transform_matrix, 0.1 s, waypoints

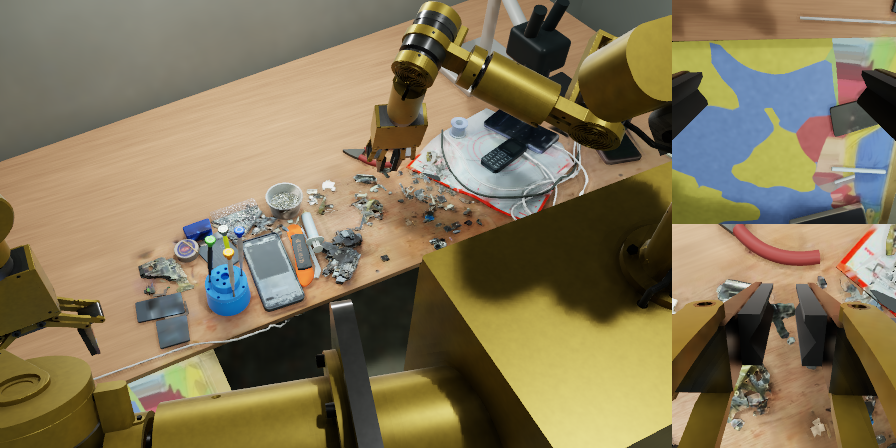R 585 -143 60, 40 -16 -90, -36 -93 0, 15. L 355 487 140, 1 0 -100, 3 -100 0, 91. Camera -207 329 953, 59 -27 -76, -42 -91 0
right matrix: 0.843 -0.355 0.403 0.585 -0.319 -0.935 -0.156 -0.143 0.432 0.003 -0.902 0.060; gripper: 0.015
left matrix: 1.000 0.026 0.015 0.355 0.026 -1.000 0.000 0.487 0.015 0.000 -1.000 0.140; gripper: 0.091

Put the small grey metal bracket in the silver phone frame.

right matrix: 0.890 -0.120 0.439 0.567 -0.109 -0.993 -0.052 -0.093 0.442 -0.002 -0.897 0.064; gripper: 0.009
left matrix: 1.000 0.026 0.016 0.356 0.026 -1.000 0.000 0.487 0.016 0.001 -1.000 0.140
